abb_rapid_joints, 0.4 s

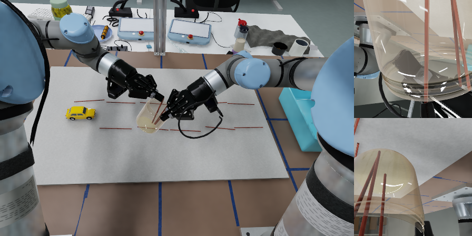R joints 91 -74 111 -94 -36 50, 429 -16 170, -33 80 -50, -92 -38 0, 4. L joints -92 -122 -86 -129 31 -34, 473 -1 215, -51 -83 -22, 86 -46 -22, 2. Camera 4 2 711, 61 -9 -79, -5 -100 7
T_ROB_R: MoveAbsJ [91.0,-73.9,110.9,-93.6,-35.5,50.1], vmax, fine, tool0;
T_ROB_R: g_MoveTo 4.2;
T_ROB_L: MoveAbsJ [-91.7,-122.4,-85.7,-128.7,31.4,-33.7], vmax, fine, tool0;
T_ROB_L: g_MoveTo 1.7;

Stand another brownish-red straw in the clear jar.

T_ROB_R: g_MoveTo 0.0;
T_ROB_L: MoveAbsJ [-91.6,-122.2,-86.0,-128.3,31.4,-33.9], vmax, fine, tool0;
T_ROB_L: g_MoveTo 0.0;
